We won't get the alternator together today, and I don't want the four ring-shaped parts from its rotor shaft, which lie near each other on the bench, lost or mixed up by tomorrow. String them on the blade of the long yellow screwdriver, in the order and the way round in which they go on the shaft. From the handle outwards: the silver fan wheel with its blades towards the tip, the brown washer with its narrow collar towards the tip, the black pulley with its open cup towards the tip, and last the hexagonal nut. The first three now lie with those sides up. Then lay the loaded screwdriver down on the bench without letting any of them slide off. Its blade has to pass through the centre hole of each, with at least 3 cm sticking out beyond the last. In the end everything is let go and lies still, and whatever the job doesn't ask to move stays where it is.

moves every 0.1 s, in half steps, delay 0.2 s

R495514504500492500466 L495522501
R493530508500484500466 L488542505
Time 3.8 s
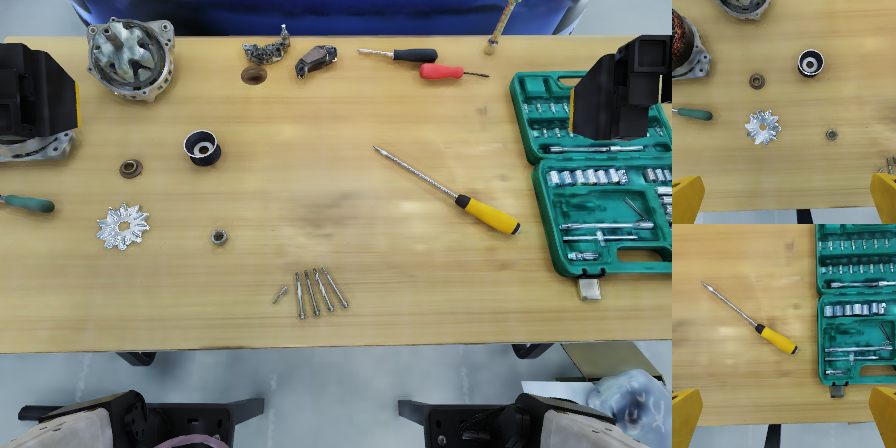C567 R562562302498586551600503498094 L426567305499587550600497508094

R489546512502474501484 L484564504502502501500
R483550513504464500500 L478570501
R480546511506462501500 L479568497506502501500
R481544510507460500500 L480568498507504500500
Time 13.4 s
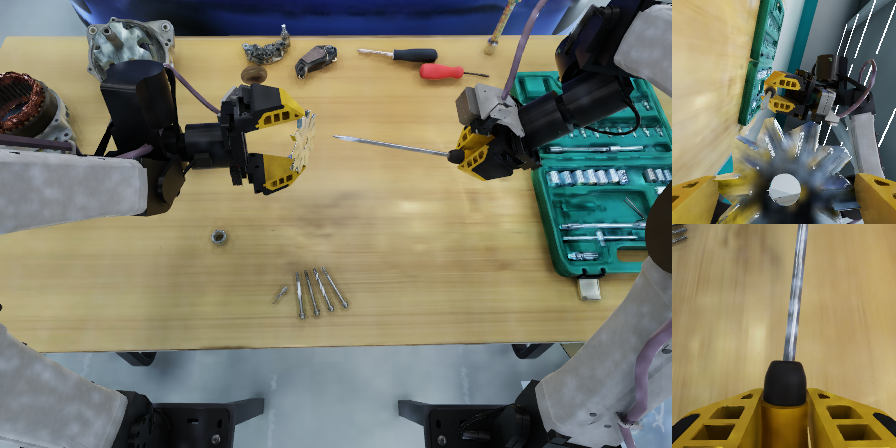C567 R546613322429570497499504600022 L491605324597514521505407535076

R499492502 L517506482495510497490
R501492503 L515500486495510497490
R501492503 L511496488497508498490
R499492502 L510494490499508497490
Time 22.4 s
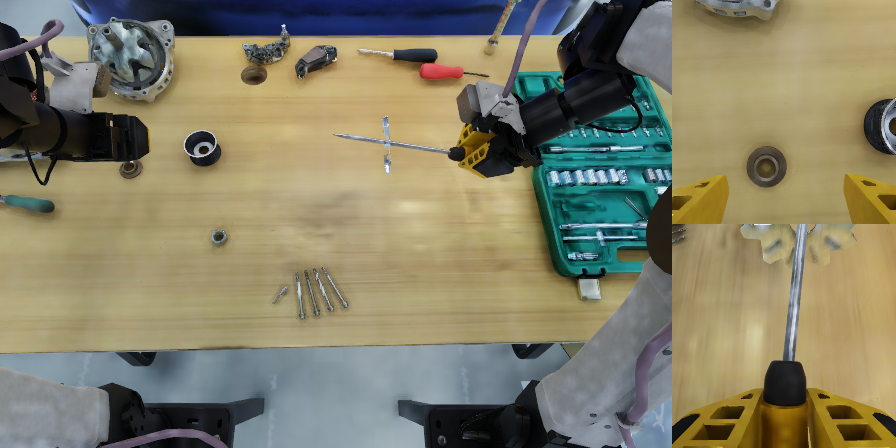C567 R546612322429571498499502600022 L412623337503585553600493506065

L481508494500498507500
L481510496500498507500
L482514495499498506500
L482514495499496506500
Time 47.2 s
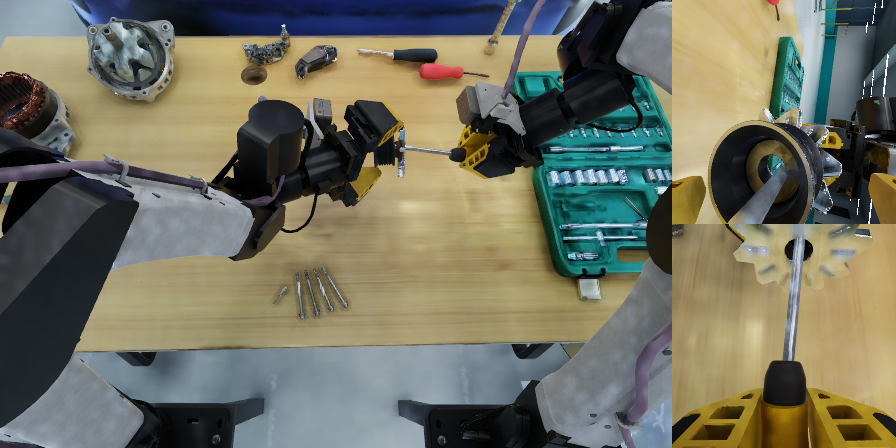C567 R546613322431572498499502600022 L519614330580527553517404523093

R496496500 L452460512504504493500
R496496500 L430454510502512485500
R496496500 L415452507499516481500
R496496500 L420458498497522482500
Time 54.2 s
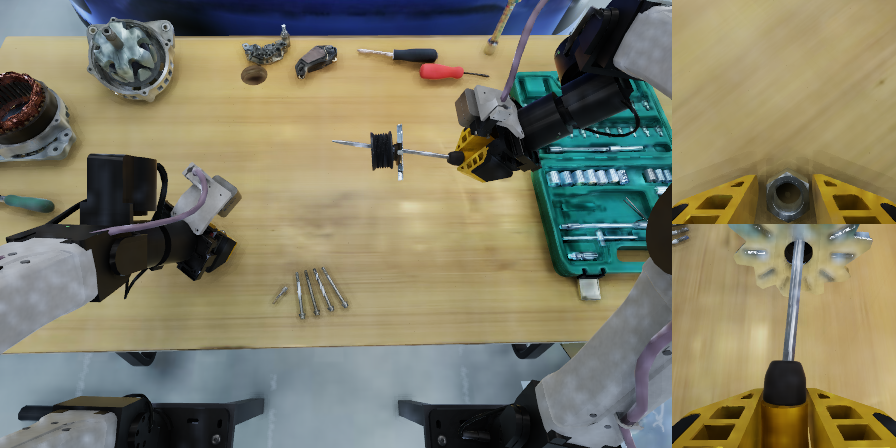C567 R546613321429570497499504600022 L454638306530583547585500447024

L499506497497496498486
L499506497497496498486
L500476496497498498490
L500446496497500501490
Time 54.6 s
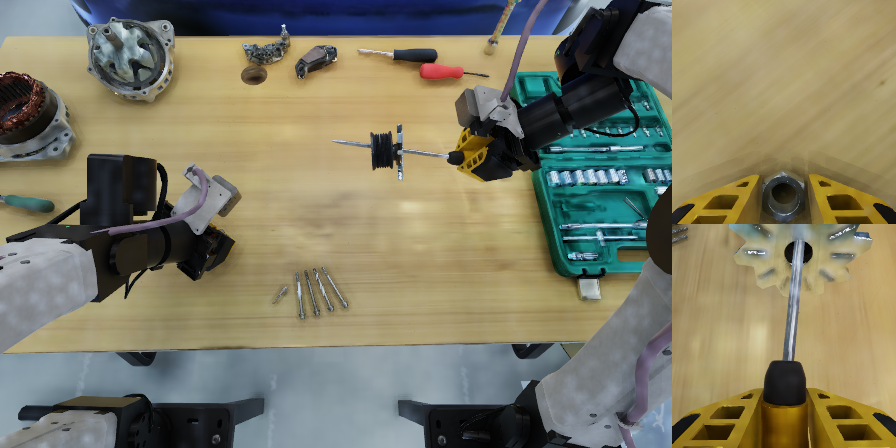C567 R546614321429571497499504600022 L454638306530583547585500447024

L501430503
L505406528506498494490
L511396536503496486490
L515406534503496483490
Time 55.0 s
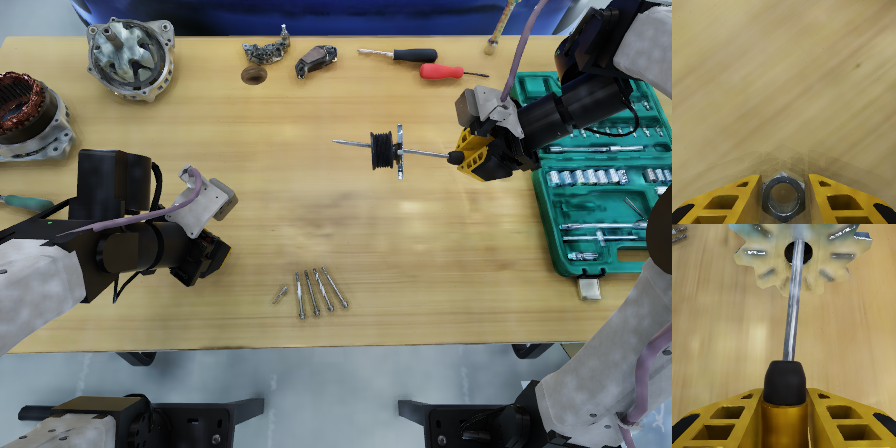C567 R546614322429571497499504600022 L454633302529586541585496447024

L527424538500492472490
L536444537491488463490
L543454538483484453490
L546462536477484448490
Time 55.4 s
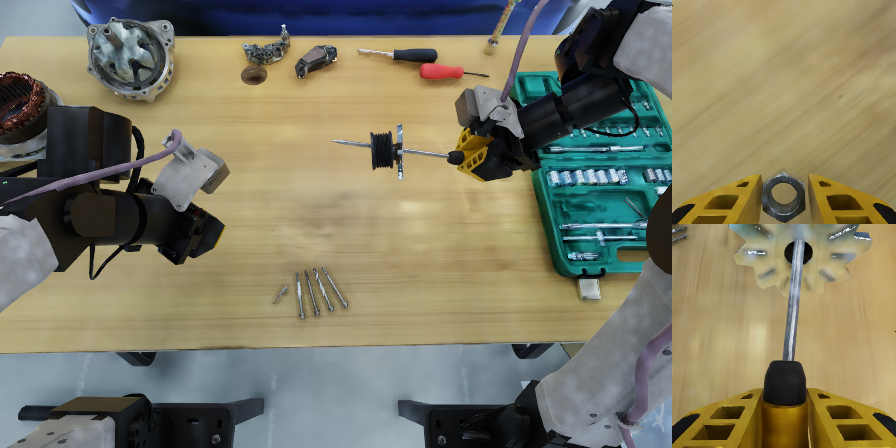C567 R546614322429571497499504600022 L455624306534585540586490450024

L548462537478484446490
L552458539478484446490
L553456537476484445490
L551456536476484445490
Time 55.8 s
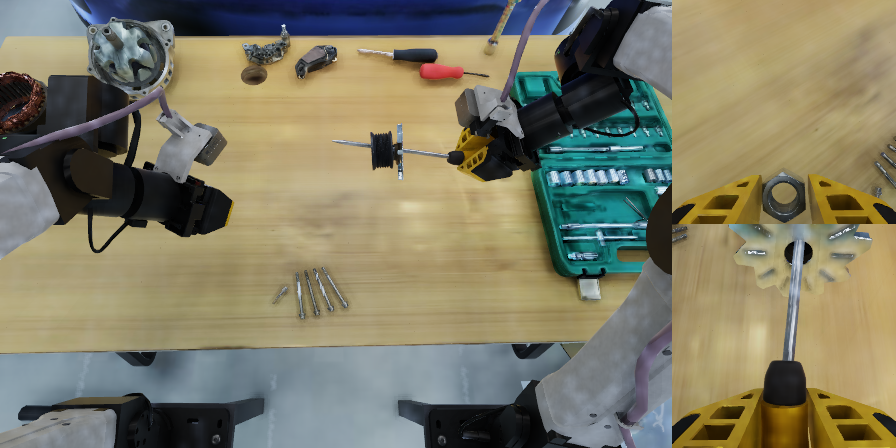C567 R546614322429571497499504600022 L460621311547581534585467460024

L549456535474482444490
L550456533474484444490
L549454535475484442490
L549452539475484442490
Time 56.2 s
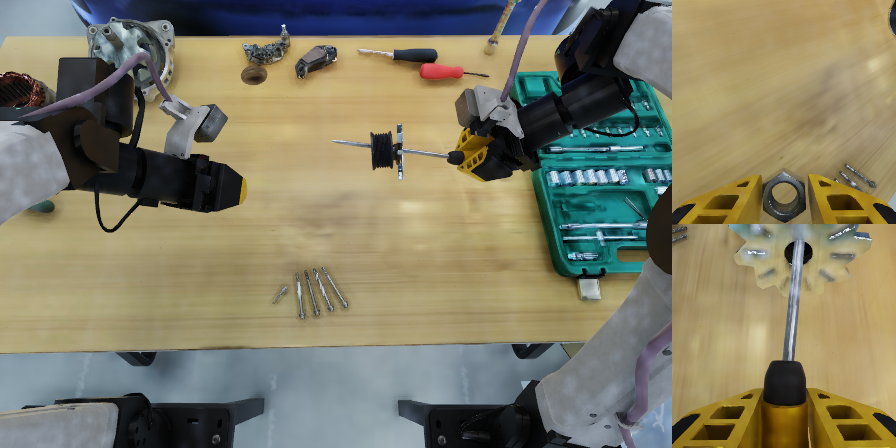C567 R546614322429571497499504600022 L466619315562573529578444473024

L547450538473484443490
L547450538473484443490
L546450536473484443490
L548450532469486441490
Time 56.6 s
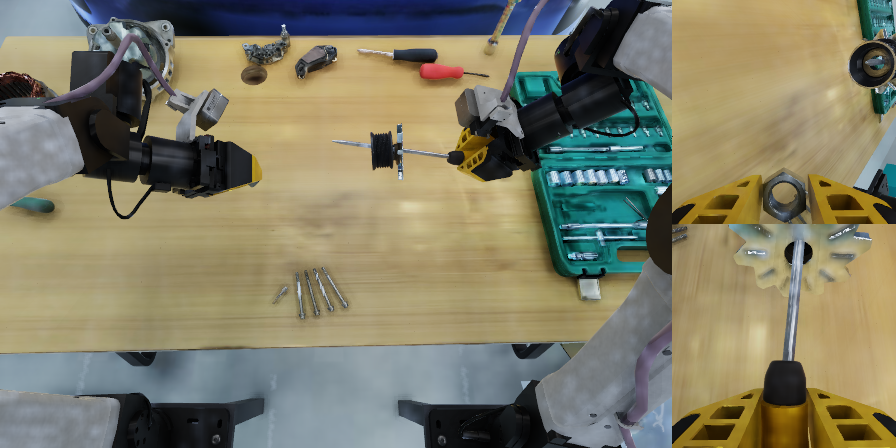C567 R546614322429571497499504600022 L472616319575560528564425487024

L551456524464488442490
L551464515458490441490
L552474506451492440490
L551482499444494440490
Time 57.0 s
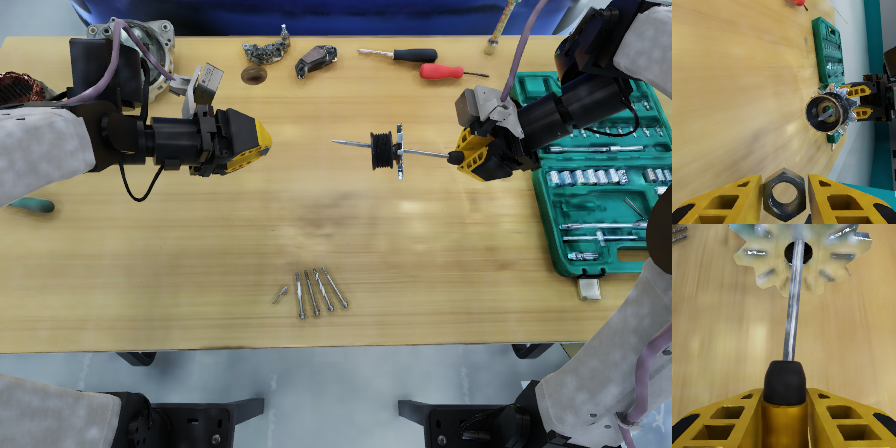C567 R546614322429571497499504600022 L477609329584541535545411495024

L550488497437494441490
L549492496433496443490
L548516481431504456490
L545538470430510469490
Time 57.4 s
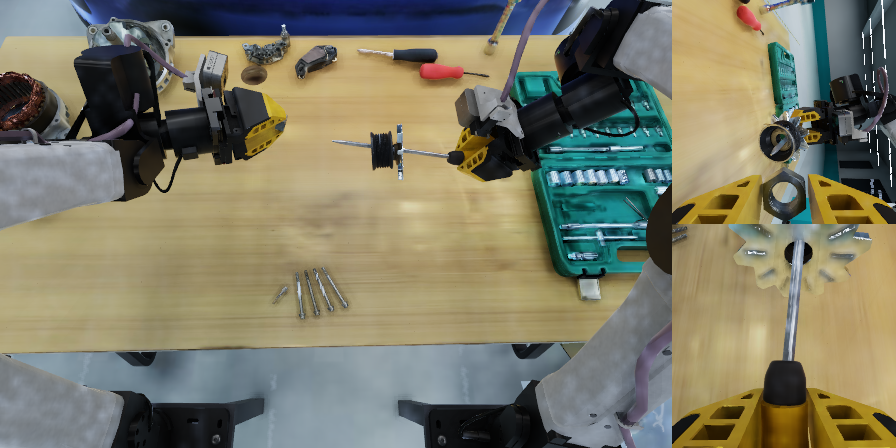C567 R546614322429571497499504600022 L484603334590518539520402500024

L539544467444512482490
L535532471461512487490
L526520478476510493490
L521520480481510496490
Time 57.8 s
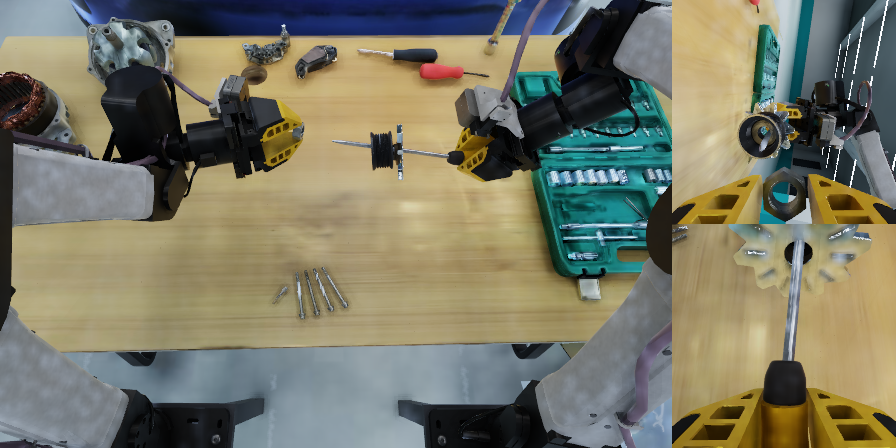C567 R546614322429571497499503600022 L490607331593513534505403525024

L521520480486510497490
L522524478486510497490
L523524476488512498490
L522522478488512498490
